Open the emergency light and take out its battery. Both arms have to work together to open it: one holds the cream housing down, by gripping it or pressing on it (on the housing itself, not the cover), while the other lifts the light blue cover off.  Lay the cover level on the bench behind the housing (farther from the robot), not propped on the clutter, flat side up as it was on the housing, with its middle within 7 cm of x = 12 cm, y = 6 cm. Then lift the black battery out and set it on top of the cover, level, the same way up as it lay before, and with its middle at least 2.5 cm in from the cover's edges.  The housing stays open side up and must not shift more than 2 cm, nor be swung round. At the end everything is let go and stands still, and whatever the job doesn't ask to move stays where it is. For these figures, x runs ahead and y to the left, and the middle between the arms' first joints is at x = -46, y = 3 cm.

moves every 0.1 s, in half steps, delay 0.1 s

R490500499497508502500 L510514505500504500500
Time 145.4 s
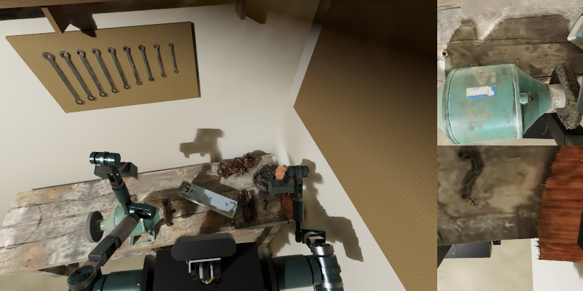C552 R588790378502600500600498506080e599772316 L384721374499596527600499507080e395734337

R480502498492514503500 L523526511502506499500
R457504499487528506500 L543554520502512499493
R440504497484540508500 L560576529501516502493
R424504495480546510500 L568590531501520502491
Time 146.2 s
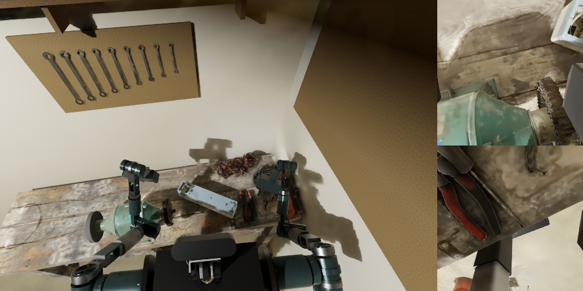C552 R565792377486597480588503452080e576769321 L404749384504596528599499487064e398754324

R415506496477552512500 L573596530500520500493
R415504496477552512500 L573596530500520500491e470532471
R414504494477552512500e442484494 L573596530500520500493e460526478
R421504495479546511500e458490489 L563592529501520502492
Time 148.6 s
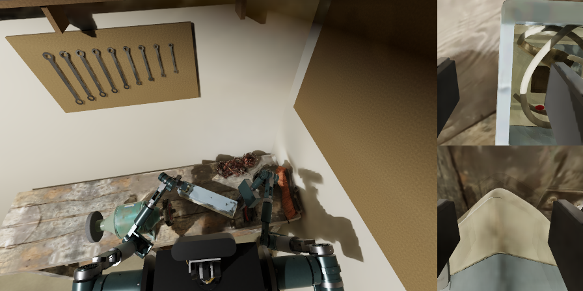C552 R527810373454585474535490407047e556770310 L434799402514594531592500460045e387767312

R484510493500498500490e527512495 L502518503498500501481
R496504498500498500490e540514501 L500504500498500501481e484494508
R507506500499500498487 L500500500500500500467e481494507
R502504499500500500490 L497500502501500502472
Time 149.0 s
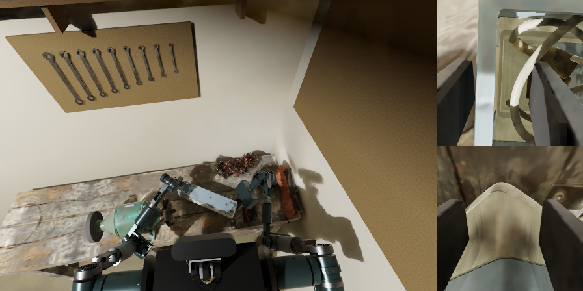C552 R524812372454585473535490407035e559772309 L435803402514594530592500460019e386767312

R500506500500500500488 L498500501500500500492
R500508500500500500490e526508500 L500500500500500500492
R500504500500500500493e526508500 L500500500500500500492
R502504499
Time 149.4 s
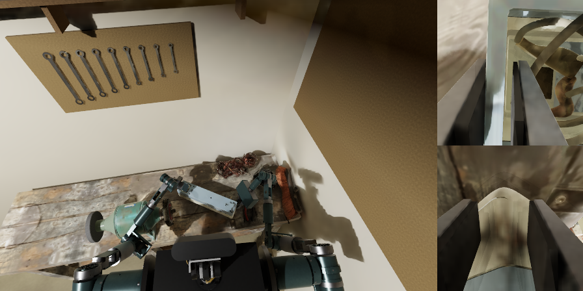C552 R525812372454585474535490407024e562773309 L434803402513594530591500459009e385766312

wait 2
L503494501
R500502500500500500507 L507486500
L504468500
Re519504500 L502456499
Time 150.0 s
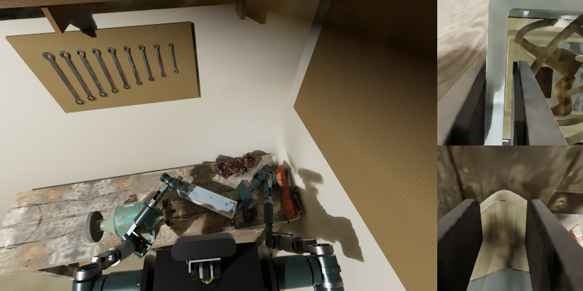C552 R525813372455585474535490407022e563773309 L434802402512595529591501460009e385766313

Re524506501 L502444503
L502440503
R517494497499508494514 L501450502e489478523
R530486491495516489512 L501462502e486480518
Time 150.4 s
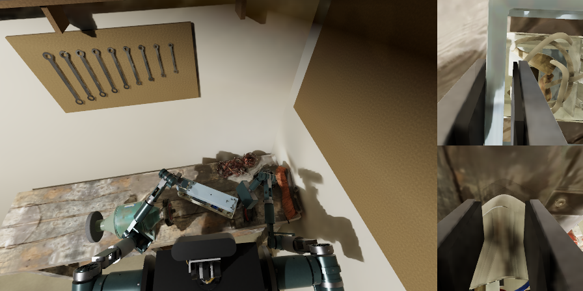C552 R525813372455585474534489407026e565774309 L435790402513595530592500460009e386762317

R554472485488528477537 L497470511
R576462479483538466533e527506502 L501472521
R553446483483544461527e511496514 L500486545
R526434489482546459513 L502502567
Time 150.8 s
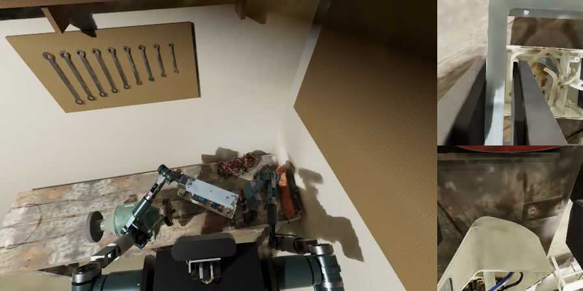C552 R537807367467590473507474404072e566774309 L435784406513594530592500460009e386757322

R491424496484544463500 L501506574
R471424499485542465500 L502504576e505448542
R472442501490528476500 L501512574e504446540
R482462502495516484500e496480528 L499520571
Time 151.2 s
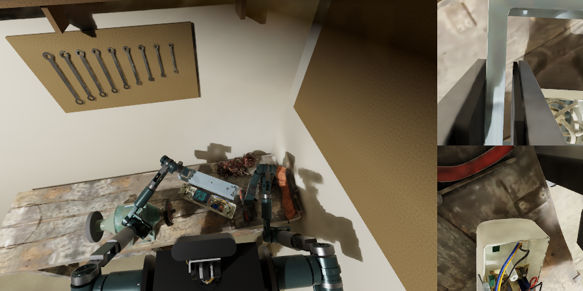C552 R536792366483594470468466411080e559768316 L436786421513594530592500460009e388749329

R491484501497508492500e516494518 L501554547
L500580526
L501594509
L500600500
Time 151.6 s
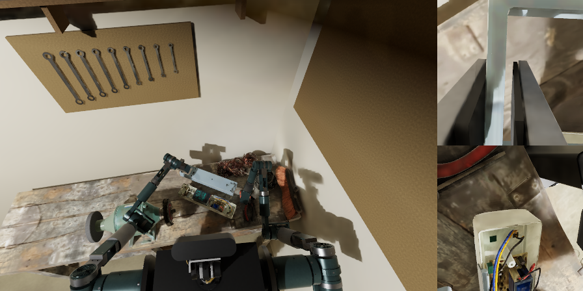C552 R533788366485594469462465414080e559766319 L436798431513594531592500460009e390744332

L501590497e495514491
Re523502507 L498578497e495508496
Re524502509 L496552498
R506500501 L499532498
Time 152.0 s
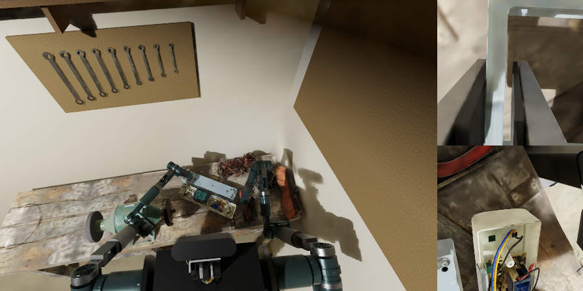C552 R533788366485594468462465414080e560766319 L436817430513595530592500460009e391747330

L500522500
L500520500
L500510500
Le490496504
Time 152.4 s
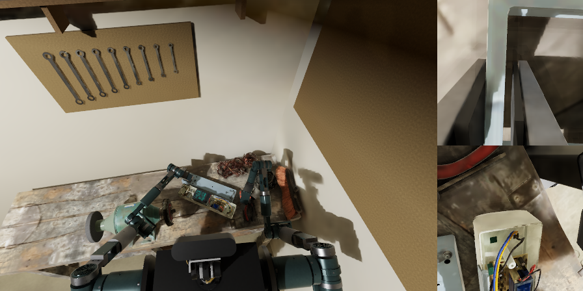C552 R534789366486594469462465414080e561766320 L435821430513594530592500460009e391748330

Le490496504
hold
hold
hold
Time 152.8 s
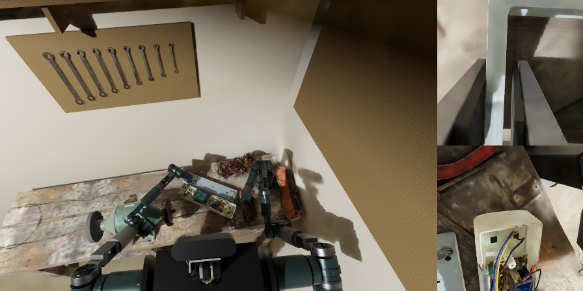C552 R534788366486594469462466414080e562766320 L436821430513594530591500460009e391747330

hold
hold
R484502505503500501500 L500502500500500500516
R470502509506502501500 L500502500500500500516
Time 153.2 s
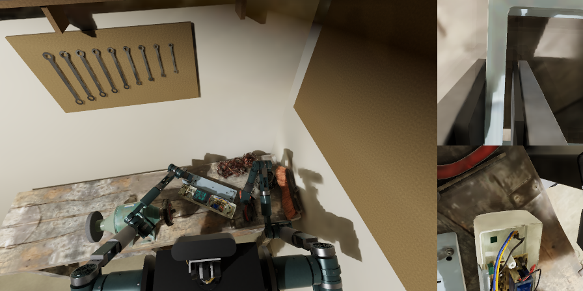C552 R533789366486594469462466414080e561766320 L436821430514594530591500459013e391747330

R445504518512502504500 L497482492500500500521
R420506523519502507500 L494464487500500500514
R403506525521502508500e475496490 L486430485502500499540
R395506528521502508500e480496491 L480402482502500499540
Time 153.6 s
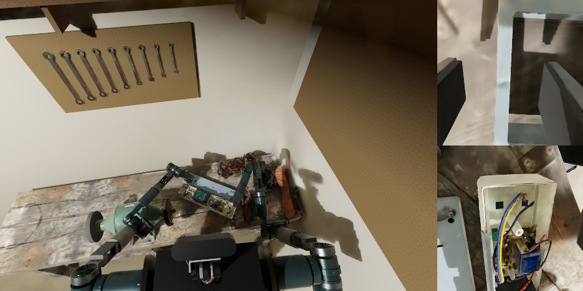C552 R520789371482596480461475412080e556765318 L435815429513594531591500460049e388748330

R395508528521502508500 L468394501500500500521e459474514
R393506529522502510500 L460396523e469456526
R394506526522502510500e483492496 L466420526
R394506526521502508500e493492504 L478448518
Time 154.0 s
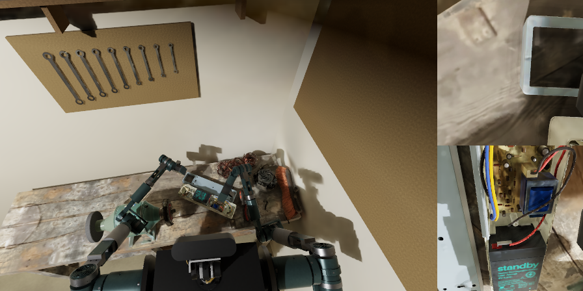C552 R497791378475597497460487409080e550764315 L429795429513594530592500460079e381743332

R405508526520502506500 L489474509
R411506524519502507500 L497494502
R434504515513500506500e496492509
R458502507508500502500e511494517
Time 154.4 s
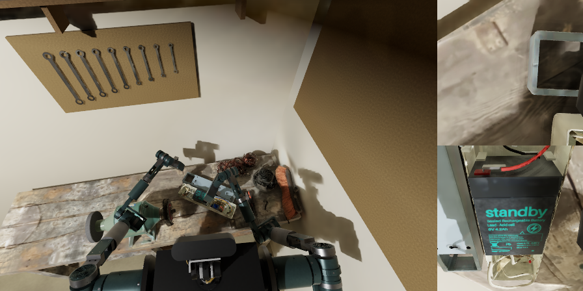C552 R478793383469595511459497409080e547762315 L427789431514594531592500460079e380740334

R484502508
R497500502
hold
hold
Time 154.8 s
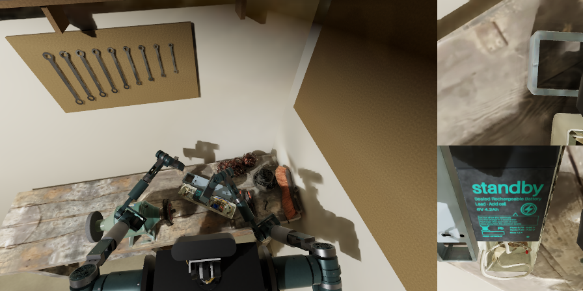C552 R474793384469594514459500409080e548761317 L427789431514594531592500460079e380740334

R495512503
R491524505
R489534505498498501500
R485540507e514500510
R487536506e516500514
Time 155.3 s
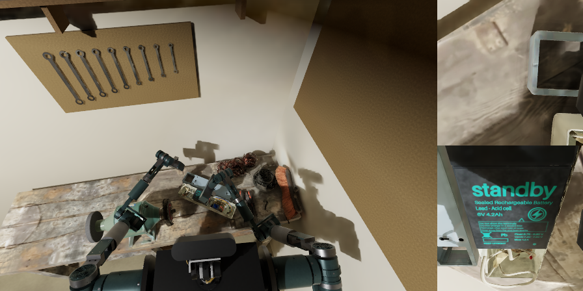C552 R472798385468594514459500409080e548761317 L427789431514594531592500460079e380740334

R494530506
R494524501
R494522501
R496514500500498500460
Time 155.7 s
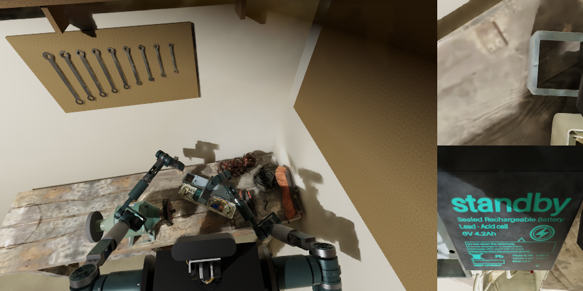C552 R470804386468594514459499409080e550761318 L427789431514594531592500460079e380740334

R500504500500498500460e509500506
R500500500502500499460
R501500502502500499460
R500500500500500500460
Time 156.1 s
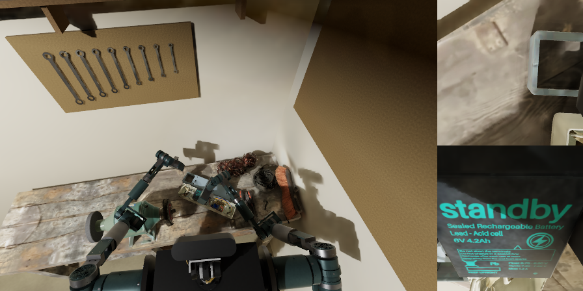C552 R469805386468594514459500409070e550761318 L427789431514594531592500460079e380740334

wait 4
R494492501
R490484504
R492468503
R497454502
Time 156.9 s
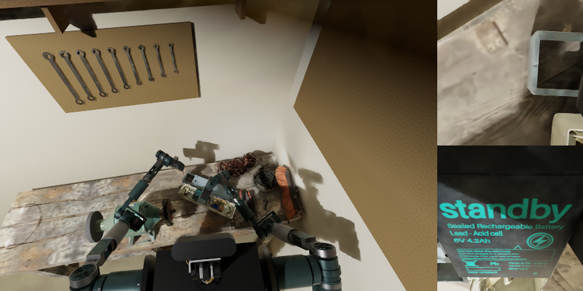C552 R469804386470594513459499409070e550760319 L427789431514594531592500460079e380740334

R499438503
R497428502
R500430514
R504436526e500466538
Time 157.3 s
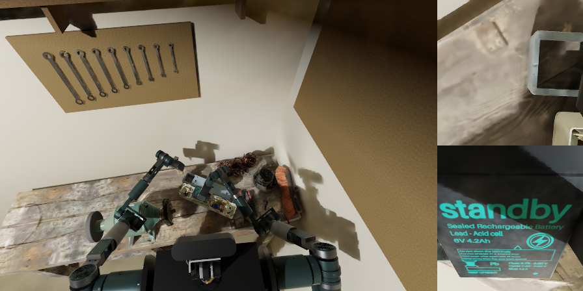C552 R470792387471595513460500408070e548756323 L427789431514594531592500460079e380740334

R510464555e507462545
R517490581
R521502588
R520502586
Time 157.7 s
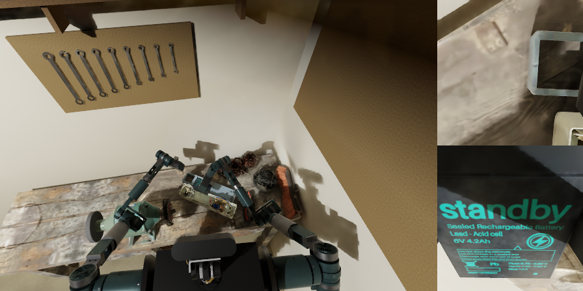C552 R472787399470595513460500408070e548749331 L427789431514594531592500460079e380740334

R515522570
R513540555e514470531
R507560526e519490516
R505570509
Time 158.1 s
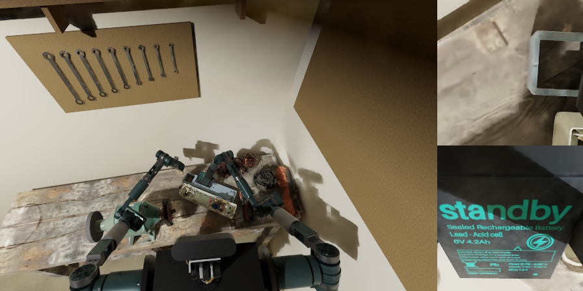C552 R475793413470594513459500409070e550742337 L427789431514594531592500460079e380740334

R502560499
R502546499
R503528498
R505516497
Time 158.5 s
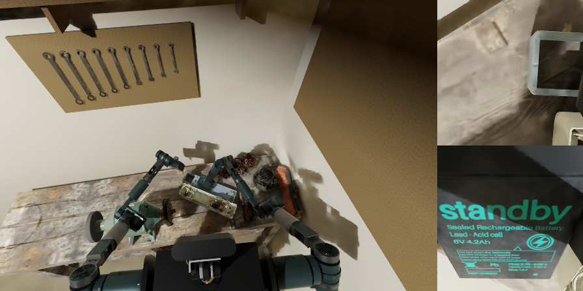C552 R476805413470595513459500409070e551744337 L427789431514594531592500460079e380740334

R503512498e519502507
R505512497e521502508
R507508500
R503502501
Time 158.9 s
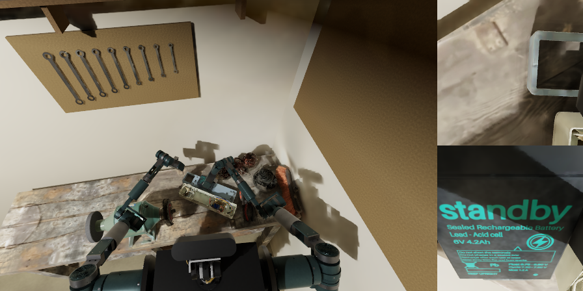C552 R475806412469594514459500409070e553744337 L427789431514594531592500460079e380740334

hold
hold
R500500500500500500514
R500500500500500500511
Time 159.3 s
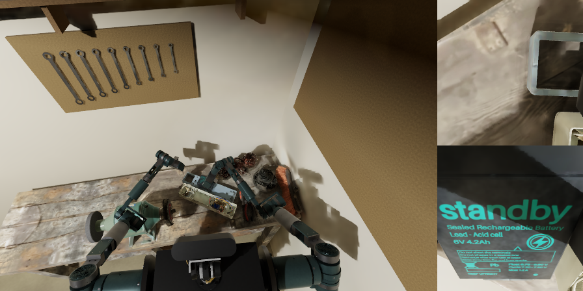C552 R475806412469594514459500409071e554744337 L427789431514594531592500460079e380740334

R500500500500500500507
hold
hold
hold
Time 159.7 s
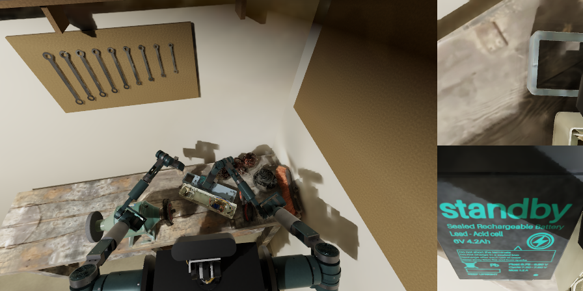C552 R475806412469594514459500409081e554745337 L427789431514594531592500460079e380740334

hold
R508482497
R513464494
R522432494
R530408488
R526424493
